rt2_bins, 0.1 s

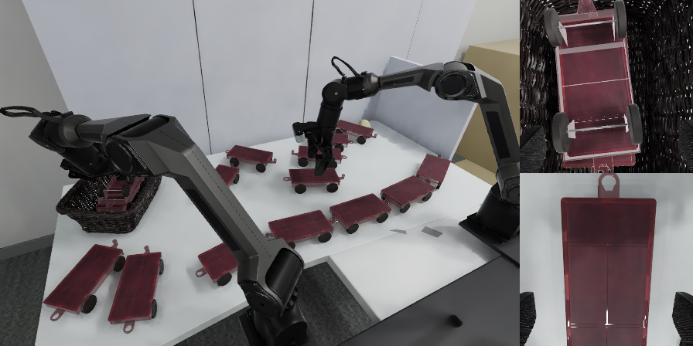R 359 -10 91, 4 13 -99, 93 -36 -1, 94. L 471 547 131, 45 -21 -87, -46 -89 -3, 92. Camera -229 435 569, 74 -33 -58, -41 -91 0

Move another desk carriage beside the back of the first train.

0 128 128 128 128 128 128 14 130 130 127 128 128 130 21
